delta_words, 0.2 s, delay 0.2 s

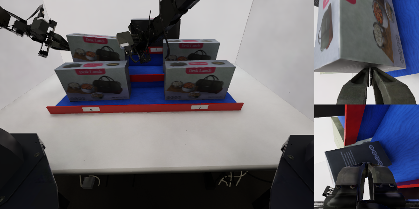R -131 171 609, -65 54 53, 30 83 -48, 0. L -390 151 623, 66 60 45, -19 71 -68, 0. Camera 317, -1 60 80, 100 1 0

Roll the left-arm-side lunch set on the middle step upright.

R right 14 away 16 cw 2 L right 12 down 18 near 5 tipnear 2 cw 3 tipleft 2
